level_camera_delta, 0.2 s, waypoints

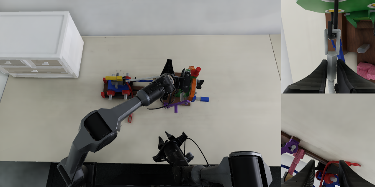R 65 920 164, -26 66 71, -77 30 -56, 29. L 89 835 406, 17 82 54, -11 56 -82, 11. Camera 989, -4 93 37, 100 4 0

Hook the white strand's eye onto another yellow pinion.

R500500500500500500501 L500500500500500500489
